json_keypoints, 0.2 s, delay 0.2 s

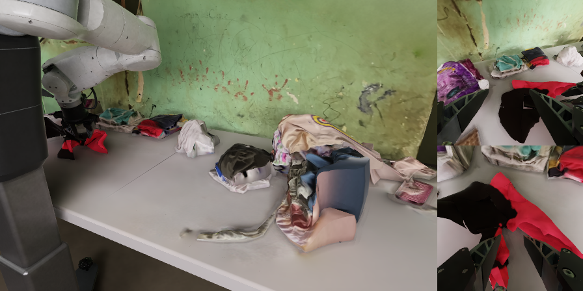R 325 207 71, 32 26 -91, 43 -90 -10, 43. L 355 411 199, 76 -28 -58, -35 -94 -2, 80. Camera -315 -665 442, 82 41 -39, 45 -89 0
{"right": {"points": [286.5, 176.0, 180.1, 311.4, 235.3, 74.1, 338.6, 179.0, 67.6]}, "left": {"points": [263.3, 444.7, 268.6, 337.6, 364.8, 198.0, 372.6, 458.0, 199.7]}}

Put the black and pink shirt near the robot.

{"right": {"points": [287.5, 174.4, 180.5, 312.2, 234.1, 74.4, 339.8, 176.6, 67.8]}}
